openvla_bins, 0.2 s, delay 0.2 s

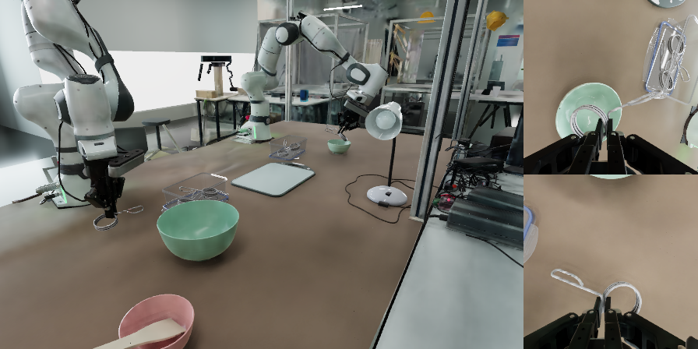R -409 104 823, 0 93 36, -19 36 -91, 9. L 404 -219 1555, -44 77 46, -85 -52 5, 9. Camera 465, -1 -93 -36

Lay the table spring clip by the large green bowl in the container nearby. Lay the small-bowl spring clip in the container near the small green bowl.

151 111 149 128 140 133 1 96 129 125 136 101 96 0
